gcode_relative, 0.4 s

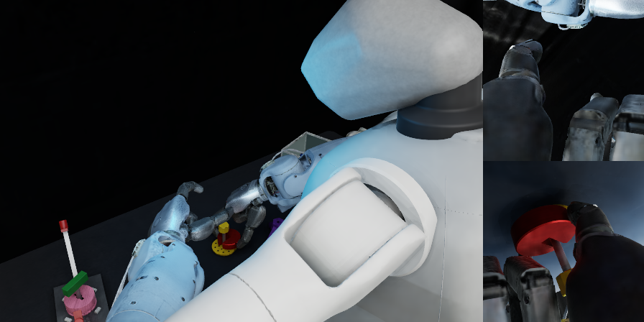R 445 14 20, -5 32 -94, -99 -17 -1, 56, tips -60 -60 201, -58 -127 201, -27 -76 98, -7 -80 92, 11 -87 83. L 365 128 232, 9 -91 -39, 100 8 4, 75, tips -59 54 199, -59 142 200, -22 76 100, -3 78 94, 16 85 83. Camera -194 547 797, 63 -56 -55, -66 -75 0

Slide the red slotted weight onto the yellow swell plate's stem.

T1 G91 G1 X-0.6 Y17.1 Z-0.5 A0.0 B0.0 C0.0 S39.9
T2 G91 G1 X0.0 Y0.0 Z0.0 A0.0 B0.0 C0.0 S77.1
